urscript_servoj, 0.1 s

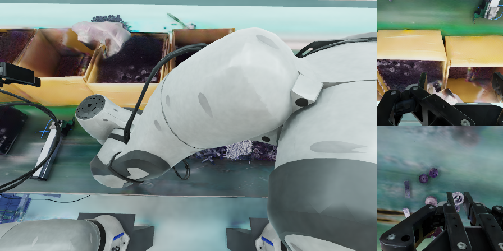R joints 48 29 15 -116 -11 143 64, 277 232 52, 0 0 -100, -13 99 0, 19. L joints 6 -59 16 -159 7 126 15, 346 427 380, 46 0 -89, -2 100 -1, 88. Camera 67 13 713, 46 1 -89, 3 -100 0
servoj([0.8368, 0.5041, 0.2565, -2.0171, -0.1993, 2.4902, 1.1131]) # right
rq_move(201) # right
servoj([0.1047, -1.0319, 0.2826, -2.7694, 0.1253, 2.2070, 0.2547]) # left
rq_move(0) # left

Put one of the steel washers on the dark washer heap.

servoj([0.8355, 0.4944, 0.2601, -2.0154, -0.1985, 2.4759, 1.1112]) # right
rq_move(254) # right
